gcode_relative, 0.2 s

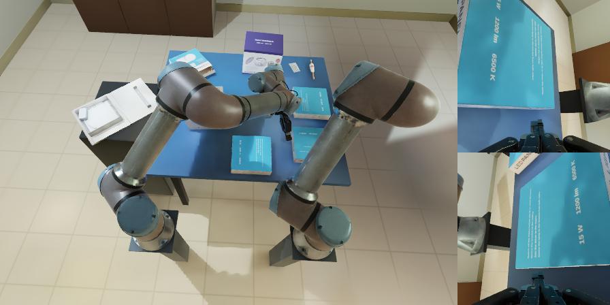R 427 -465 66, -73 31 -61, 65 0 -76, 0. L 425 -233 64, -73 -30 -61, -64 0 77, 0. Camera -189 28 986, 49 1 -87, 5 -100 2

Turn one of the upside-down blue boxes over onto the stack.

T1 G91 G1 X-0.5 Y-1.5 Z0.0 A0.0 B0.0 C0.0 S0.4
T2 G91 G1 X-0.5 Y-1.0 Z0.0 A0.0 B0.0 C0.0 S0.0
